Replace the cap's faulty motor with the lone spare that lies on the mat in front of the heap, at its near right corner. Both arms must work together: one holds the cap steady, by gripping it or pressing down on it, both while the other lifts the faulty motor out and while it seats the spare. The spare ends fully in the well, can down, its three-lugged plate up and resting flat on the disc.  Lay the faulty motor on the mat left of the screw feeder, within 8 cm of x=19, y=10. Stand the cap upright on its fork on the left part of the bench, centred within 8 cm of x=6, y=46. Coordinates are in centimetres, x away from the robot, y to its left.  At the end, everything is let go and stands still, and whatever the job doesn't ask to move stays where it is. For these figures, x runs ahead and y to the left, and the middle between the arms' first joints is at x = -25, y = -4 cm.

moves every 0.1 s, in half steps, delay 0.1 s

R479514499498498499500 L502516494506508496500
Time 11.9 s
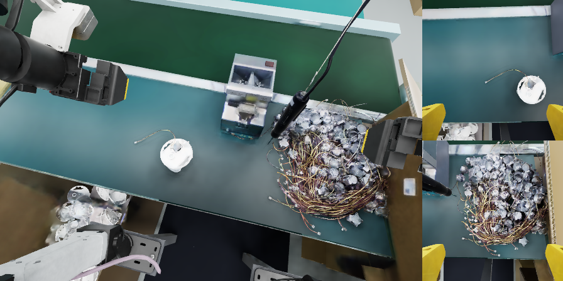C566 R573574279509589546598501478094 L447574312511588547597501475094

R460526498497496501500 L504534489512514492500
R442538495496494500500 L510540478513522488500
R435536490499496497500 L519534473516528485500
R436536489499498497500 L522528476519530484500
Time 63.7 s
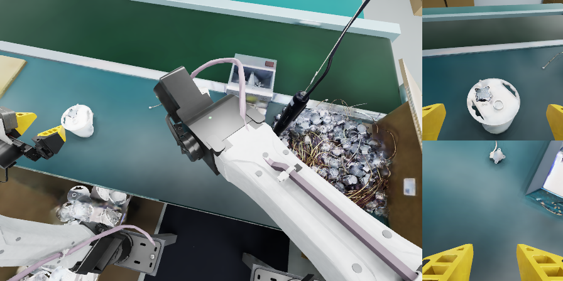C566 R492611303491590542598500522040 L390618318539529588592498460093

hold
hold
hold
hold
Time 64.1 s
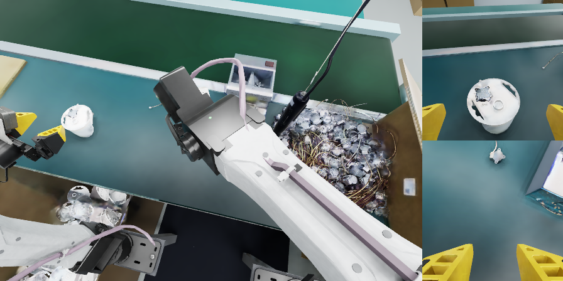C566 R492611303491590542598500522040 L390618318539529588592498460093

done
